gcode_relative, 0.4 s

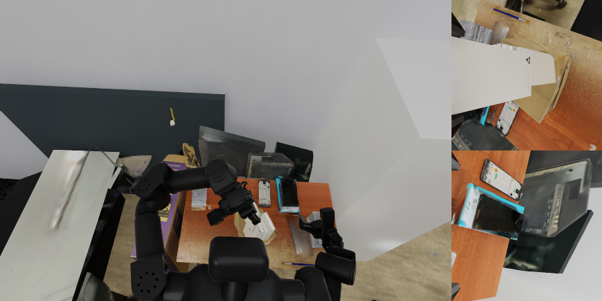R 365 -337 197, 81 18 -56, 26 -96 6, 107. L 312 -64 338, 21 -37 -90, 89 46 2, 84. Camera -86 23 1310, 57 3 -82, 6 -100 1

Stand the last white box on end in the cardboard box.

T2 G91 G1 X-5.0 Y5.5 Z-87.4 A-1.0 B-0.7 C-0.3 S42.0
